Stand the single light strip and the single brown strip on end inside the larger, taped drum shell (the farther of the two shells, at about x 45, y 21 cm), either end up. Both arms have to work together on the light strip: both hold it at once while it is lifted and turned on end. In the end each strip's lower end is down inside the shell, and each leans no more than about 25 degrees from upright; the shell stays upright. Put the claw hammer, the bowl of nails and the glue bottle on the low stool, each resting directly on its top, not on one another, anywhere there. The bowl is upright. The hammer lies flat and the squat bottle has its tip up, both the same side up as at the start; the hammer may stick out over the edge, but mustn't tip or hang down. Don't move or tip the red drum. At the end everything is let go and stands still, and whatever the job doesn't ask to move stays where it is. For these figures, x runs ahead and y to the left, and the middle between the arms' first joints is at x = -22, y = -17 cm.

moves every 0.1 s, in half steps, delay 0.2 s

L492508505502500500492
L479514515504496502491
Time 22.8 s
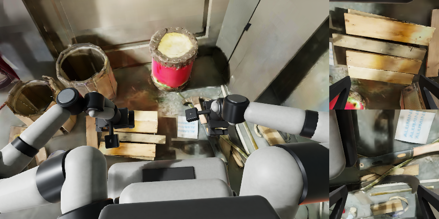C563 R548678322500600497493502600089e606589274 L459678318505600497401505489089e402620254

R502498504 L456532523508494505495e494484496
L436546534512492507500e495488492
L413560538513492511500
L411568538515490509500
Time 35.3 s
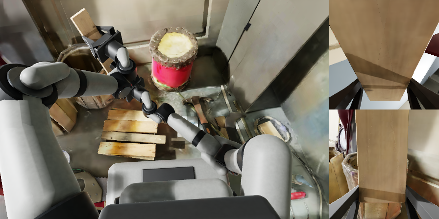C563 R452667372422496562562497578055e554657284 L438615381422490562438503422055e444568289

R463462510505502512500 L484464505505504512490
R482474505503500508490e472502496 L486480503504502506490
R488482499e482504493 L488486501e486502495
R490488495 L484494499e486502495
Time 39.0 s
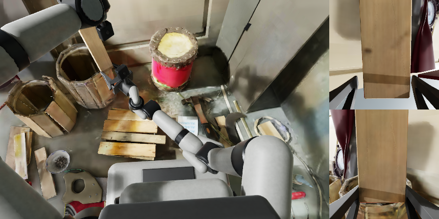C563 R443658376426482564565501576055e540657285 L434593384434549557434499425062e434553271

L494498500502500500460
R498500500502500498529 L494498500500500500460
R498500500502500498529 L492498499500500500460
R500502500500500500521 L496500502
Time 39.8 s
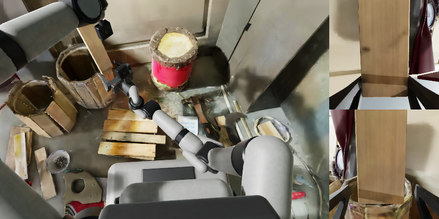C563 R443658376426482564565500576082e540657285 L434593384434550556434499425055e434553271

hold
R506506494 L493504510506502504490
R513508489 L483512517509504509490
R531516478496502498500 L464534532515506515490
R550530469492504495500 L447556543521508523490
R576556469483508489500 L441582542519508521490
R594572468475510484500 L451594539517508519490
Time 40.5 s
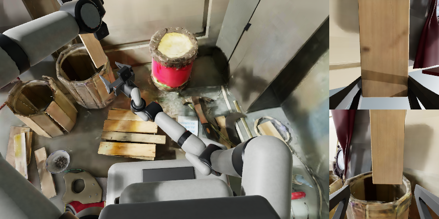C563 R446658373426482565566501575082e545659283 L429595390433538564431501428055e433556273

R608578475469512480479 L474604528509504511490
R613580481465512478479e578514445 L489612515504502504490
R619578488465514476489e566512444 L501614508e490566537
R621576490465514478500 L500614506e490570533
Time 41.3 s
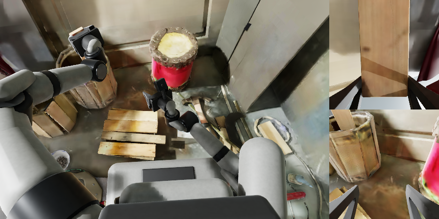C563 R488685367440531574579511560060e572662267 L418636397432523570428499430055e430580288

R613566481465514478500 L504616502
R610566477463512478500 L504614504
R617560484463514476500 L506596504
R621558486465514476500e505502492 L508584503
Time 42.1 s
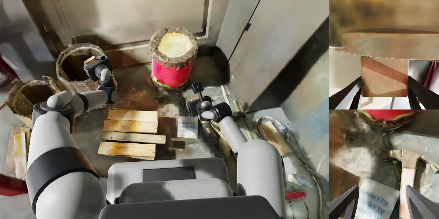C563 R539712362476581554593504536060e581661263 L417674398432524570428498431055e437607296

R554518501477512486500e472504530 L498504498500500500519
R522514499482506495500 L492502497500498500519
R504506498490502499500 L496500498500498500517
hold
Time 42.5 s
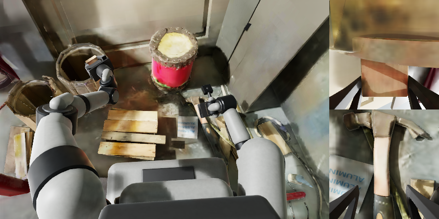C563 R554720360490593536596500526060e578661268 L418674399433522571427500431062e437609296

R496498500
R498498500
hold
R498508502 L504498494
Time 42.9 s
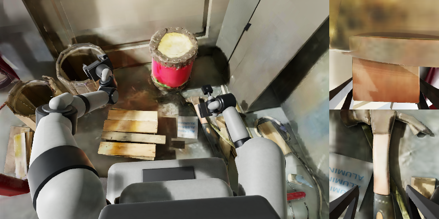C563 R554721360491594533597500526060e577661270 L417674399433522570428500431072e437609296

R496520504 L509492491
R493548508 L519476479
R487568511 L520458471
R489576515 L517456457490502499500
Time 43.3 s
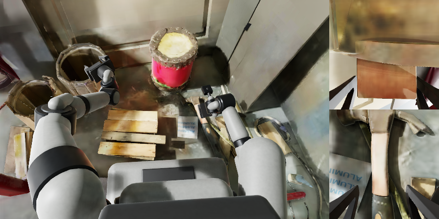C563 R554724360492594533597500526060e576660271 L420675397433524570428499431072e436607295

R488576523e464502528 L512466441480502501500
R488558525e464500528 L491496419468502502500
R483542521 L480522405460504499500
R491520517 L467546392456504499460
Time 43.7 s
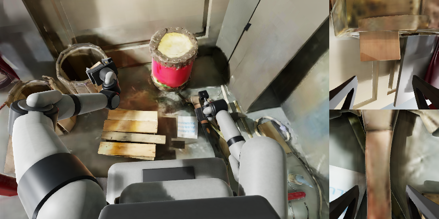C563 R553740363492594532597499526060e572660275 L425669387435531569426493433072e430597291

R493508512 L461554391456504501460
R495502508502498500460 L461562391456502501470
R496502504502498500460 L463564391458502499490e467490458
R496502502502500502460 L465566394458504499500e469496460
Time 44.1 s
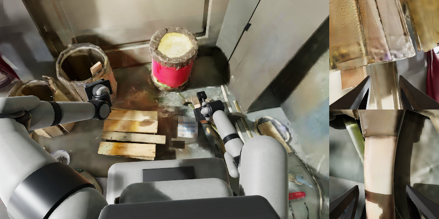C563 R552744365492594533597500526052e569660278 L420680365437551558424472442032e423588283

R502500502502500500467 L461570389458502499500
R500500502502500500466 L467570390458502497500
R502500502502500500466 L470574382456502497500
R504494502 L468572382456502497500
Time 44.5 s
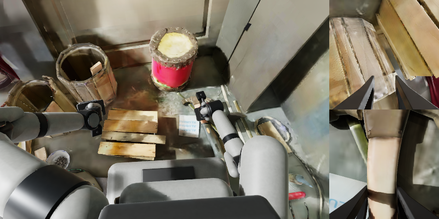C563 R551744365491594533596500526034e568660278 L414692345438566543422457455027e418586276

R504488502500498500490 L465570384456502497500
R506474504500494500490 L465570384456502499500
R512460503500490500490 L459570385454502499500e485534489
R511448511502490500490 L467568398456502497500e488542495
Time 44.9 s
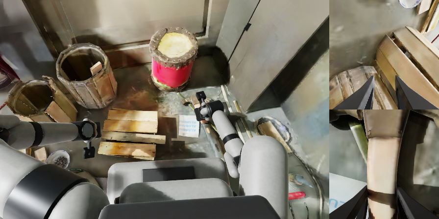C563 R551744365491594532596500527034e569660278 L409706322441577523420446473027e416588274

R511444515504492500490 L465562414462502500500
R505454514504496500490 L475544446474502500500
R499464512 L494534472482502497500
R497476510 L503518490490500497500
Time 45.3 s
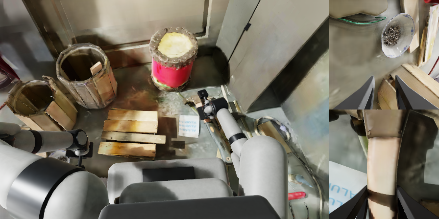C563 R554738364489594531595500532034e574658277 L400719302440580500420440491027e415594273

R499482510 L504506498
R503484510 L506500502
R501484512 L504502500
R501484512 L504502500
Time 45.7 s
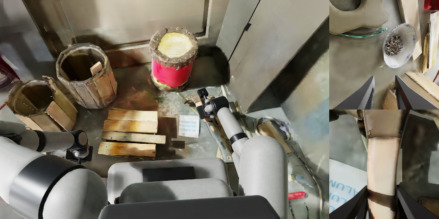C563 R553736364488594531594501533034e575658276 L400722299441580496420441495027e415597275

R501484512 L506500502
R501484512 L504500502
R501488510
R502494504
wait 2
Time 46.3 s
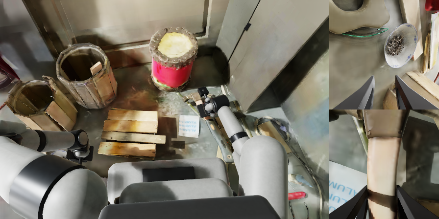C563 R553734365488594532594501533034e575658277 L400722300441581496419441495027e415597275

hold
L496506500
L492510501
L482526499
L476536500
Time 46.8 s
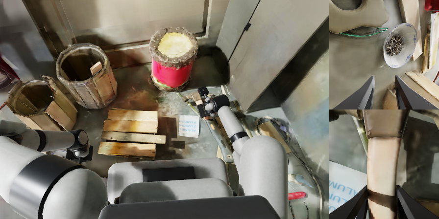C563 R553734365488594532594501533034e575658277 L400722300441580495420441495027e416598276

L468546500
L468552500
R492490499500492502490 L468554496
R484478497498486502490 L470552494
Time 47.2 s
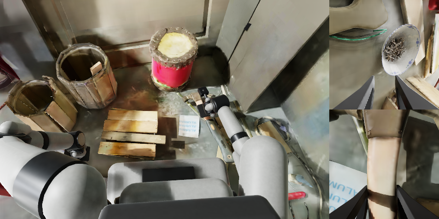C563 R553734365488594532594501533034e576657277 L393729300441580495420441494027e417604277

R456456493496474506490 L476546494
R432436494495462510490 L480540497
R408424490495456510490 L488530499
R401422484495454508490 L492522501
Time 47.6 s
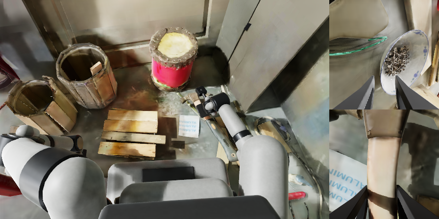C563 R549729363483595528589503545034e579654278 L387738299441580494420440495027e419612279

R389432475497456508490 L496514502
R384444468497460508490 L498508502
R382462458496464506490 L500504502502502498473
R375468456498466506490 L500504504502502500473
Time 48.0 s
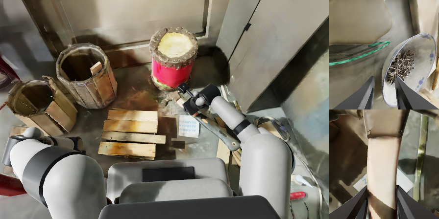C563 R528715358471594518571509570034e582647284 L385742299441580494420441495027e420616279

R364470457502468506490 L498502504502502500488
R363474453504470506490 L498500504502502500495
R367482447504472506490 L498500504502502500495
R369488443504474504490 L498500502502502500495
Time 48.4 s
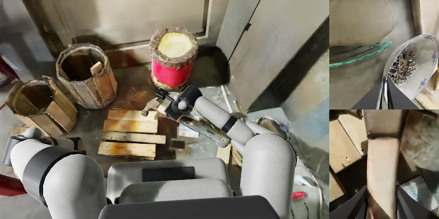C563 R505711348466594509553511584034e576645289 L385742299441581494419441495005e420617279

R373492446506476502490 L498496500
R373494444506474502490 L498488500
R373498442508472503490e424494521 L496472498
R375500442508470503490 L496458498
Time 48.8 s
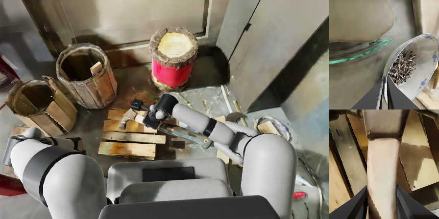C563 R480710335463593504536510593034e564647292 L385742300441581496419441495005e420616279

R393510453508472503490 L486448499
R408518462508474503490 L484448497
R443530480504482502490 L488460495
R465536488502488502490 L491472491
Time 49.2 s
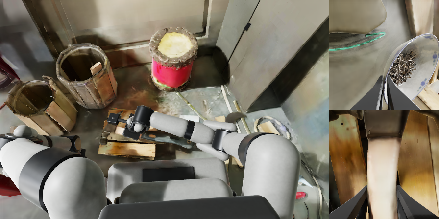C563 R461713325464593502518505598034e551646295 L386736301442582498419442495005e418611278

R480530497 L491484491e489490489
R485524491 L493490490
R481512489 L490494493
R481506489 L497498492
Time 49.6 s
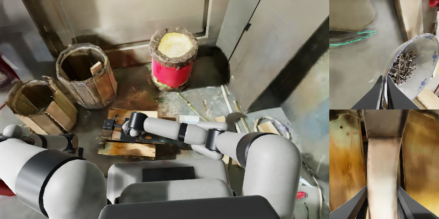C563 R457720324464593503513502599034e546646295 L386732301442581497419442494005e416607276

R481500491498498504525 L496496494
R483498491498498504525 L496496496
R482498493500498502522 L496496496
R493504492498498500505 L496498496
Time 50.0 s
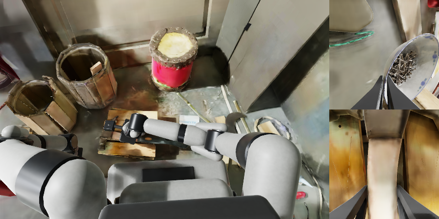C563 R456721323463593502513503599045e545646295 L385732300442581497419441494005e416607276

R499508492
R503510492
R502508496
R500504496
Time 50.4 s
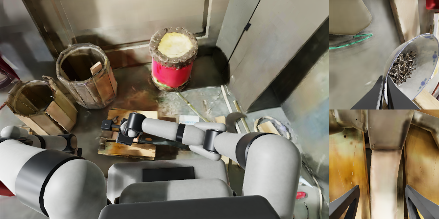C563 R454720323462593502512503599058e544646295 L385732300441581496419441495005e416606276

R498502496
R498500496
hold
hold
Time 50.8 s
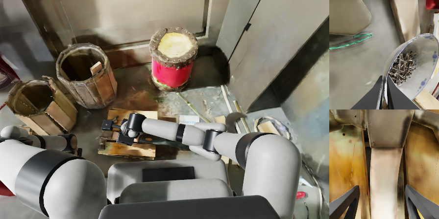C563 R454720323463593502512503599058e544646295 L385732300441581496419441495005e415606276

hold
R504492500 L504492504498498500495
R508484499 L507484508498498498495
R518464499 L520466529498494494495
R536452502 L527454544497492492495
R564444508500500494500 L538444563499492490495
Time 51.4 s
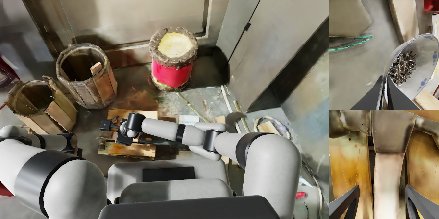C563 R453717322461592501511503599058e546646295 L386730299442581493419442496005e416605276

R584440509500500494500 L550442569499492490495
R613452513501502490500 L563446572499496490495
R634468511497502488500 L571450573499500490495
R648486510497502486500 L572454567499500492495
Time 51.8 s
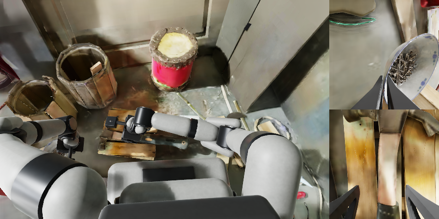C563 R464706322462593501509503599058e557642297 L392719308447584487416446493005e417599278

R651494514499502484500 L574456565
R650500512499504484515 L576458563502504498495
R646502511499504486515 L580458561502508496495
R646506505497504484508 L584460560502508498495e517494519
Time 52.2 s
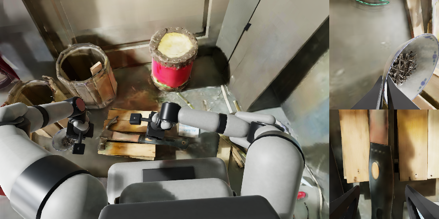C563 R491703323470596499511504599061e577632296 L405711319450585485415449494005e420595282

R646508505499506484500 L584462560504508500495e517496519
R644506507501506484500 L591472550504508500495
R644506503499506484500 L591476542502508500495
R644506503499508484500 L593478544502508500495
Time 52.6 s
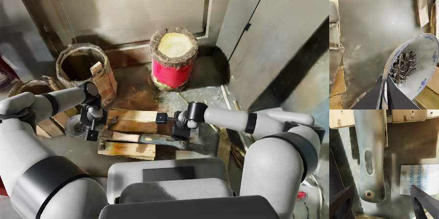C563 R519705324480598498513505599072e593619290 L419703331448585489415448497005e424593286

R642504501501508484500 L597480548504508500495
R643504491501508482500 L601488545506508500495
R645506485501508482500 L602496541506508502495
R644504481499508482500 L600502537506504502495e540530531
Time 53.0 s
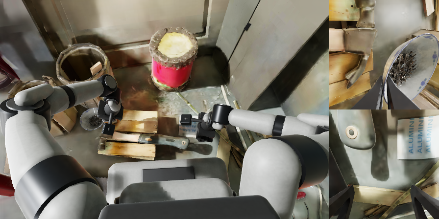C563 R546707323490599498518504598072e602607282 L437700337446584492416446503005e430594292

R646506477499508482500 L602510533506502500495e544536529
R644504471499508482500 L599522522504502500495
R643504465499508480500 L595528520504502502495
R641506457499506480500 L581534517504502502495
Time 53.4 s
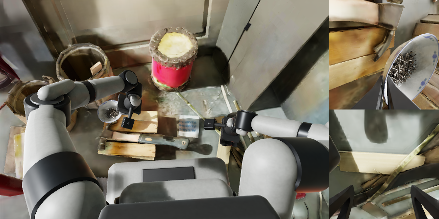C563 R573709319500600497522502598072e608598273 L454699345443582499418443504005e439599298

R637508453499504482500 L569538514504502502495
R636510445497504482500 L540546509
R636508445499504480500 L524550506
R630508442499502482500 L516546503e534524506
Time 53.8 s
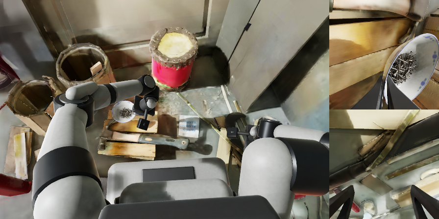C563 R599711310512599495525502597072e610591265 L467706347441580501420441504005e448607302

R628510436499500482500 L514540503e530518504
R629516434497498482500 L516528503
R627520432497498482500 L512522503
R608522441497496484500 L510514501
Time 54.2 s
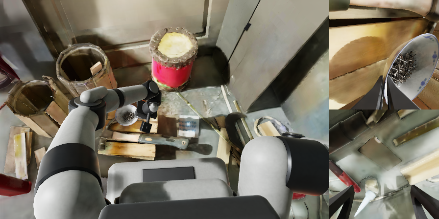C563 R624714298524597494525501597072e611588261 L468715348440580501420440504005e453612303

R594522448497496486500 L510508503
R562518470499496490500 L512504503502500498518
R541514485501498492500 L510502505502500498518
R512510507 L512502505502500498514
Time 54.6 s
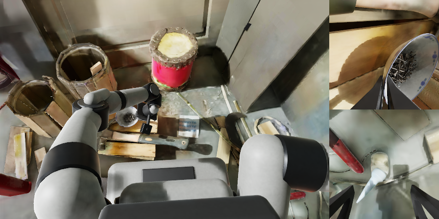C563 R645718285534594490523502597072e612591260 L468718347440580501420440504006e455614303

R501504512 L512502503
R501498510 L512500503
R503498510 L508500503
R503498510 L504502500
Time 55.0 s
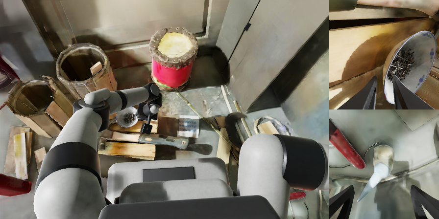C563 R648720283536593489522503597072e612593261 L469718348440580502420440504021e455614303

R503498510
R502498506
R500498504
hold
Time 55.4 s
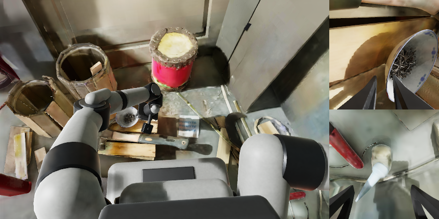C563 R648720284536593491522501598072e612593261 L469718348441580502420441504021e455614303

hold
R500506502 L506492500
R500512500 L510484499
R500530496500504500500 L516470495498494494500
R501544490498506500500 L520458495499488490500
R501556490498506502500 L501454490501472482500
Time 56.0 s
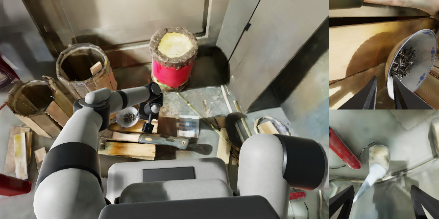C563 R649721284537593492522500598072e612595262 L471716347442581501419442503021e454613303

R503562488500506502500 L489450485502460474500
R507562486 L462456473500450468500
R507560484 L446462468498442464500
R507550488 L427470457498436466500
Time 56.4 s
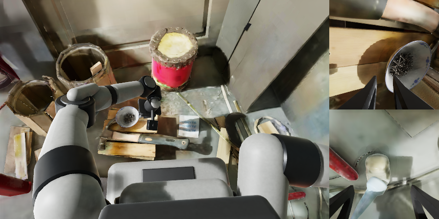C563 R651731284537593491525500597072e611604264 L474708344457590490412456485021e445607300

R507542490 L417474453498434468500
R505532492 L409482444496434470540
R502524494 L404488442498432472540
R500516496 L402496438498430474533
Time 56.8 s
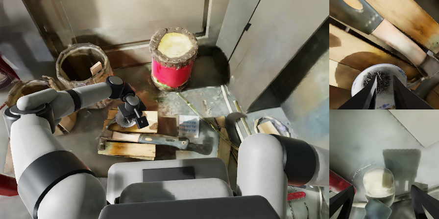C563 R653740282536593490526500597072e610613266 L463703335489596476418478447029e426599289

R500510498 L400502431496432476514
R498504498498502500460 L401510423495430478505
R498502498498502500460 L403512420497430480500
R498502498500500500460 L405516420497430482500
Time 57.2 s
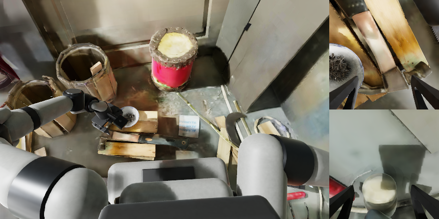C563 R654742282536593490526500597065e610616266 L445701325520596479450492414068e413593273

R498502498500500500460 L407518420497428484500
R500502498498502500460 L411522418499428486500e477490426
R500502498498502500460 L413522416499428486500e482492435
R500496498 L417526412499428486500
